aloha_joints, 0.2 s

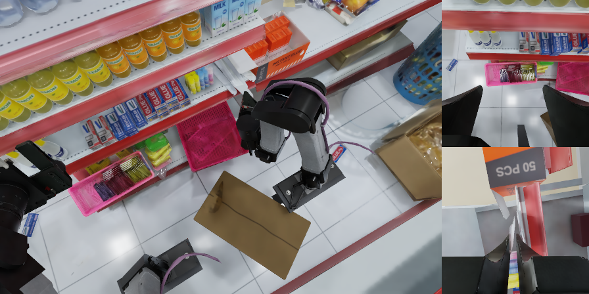R joints 30 120 17 86 70 113, 348 -241 481, 75 -65 -10, 0 15 -99, 7. L joints 17 58 76 -51 14 10, 276 319 732, 84 1 -54, 1 -100 -1, 87. Camera 14 59 1154, 30 -17 -94, -50 -87 0
[0.304, 1.015, 1.323, -0.893, 0.245, 0.171, 1.00, 0.521, 2.093, 0.301, 1.498, 1.222, 1.964, 0.08]

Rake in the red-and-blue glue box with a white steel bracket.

[0.304, 1.015, 1.323, -0.893, 0.245, 0.171, 1.00, 0.520, 2.097, 0.291, 1.501, 1.224, 1.968, 0.00]
